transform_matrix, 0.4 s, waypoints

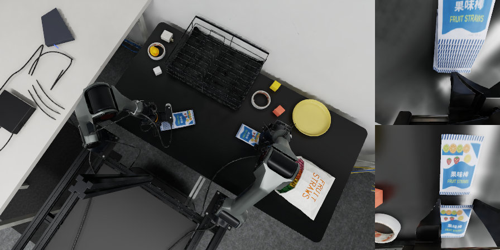R 347 -330 28, -4 0 -100, -100 1 4, 72. L 191 139 18, 5 -6 -100, -79 -61 0, 0. Camera 54 -104 1081, 18 11 -98, 48 -88 0
right matrix: -0.012 -0.999 -0.042 0.347 -1.000 0.012 0.000 -0.330 0.000 0.042 -0.999 0.028; gripper: 0.072
left matrix: 0.607 -0.793 0.051 0.191 -0.791 -0.609 -0.060 0.139 0.079 -0.004 -0.997 0.018; gripper: 0.000

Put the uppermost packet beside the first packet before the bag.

right matrix: -0.021 -0.999 -0.034 0.352 -1.000 0.021 0.005 -0.332 -0.004 0.034 -0.999 0.016; gripper: 0.068
left matrix: 0.606 -0.794 0.053 0.192 -0.791 -0.609 -0.060 0.138 0.080 -0.005 -0.997 0.016
